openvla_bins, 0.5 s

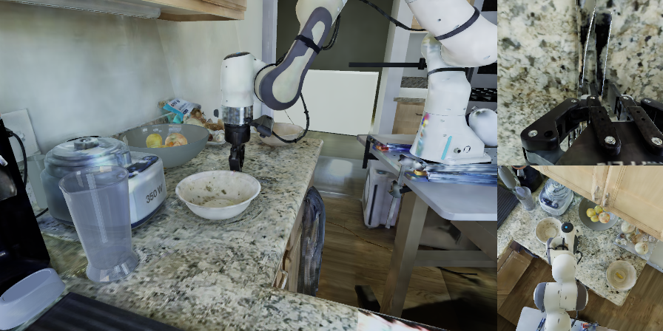R -33 34 908, 0 93 38, -14 37 -92, 21. Camera 384, 0 -93 -37

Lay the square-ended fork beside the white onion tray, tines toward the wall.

127 128 128 128 128 128 55
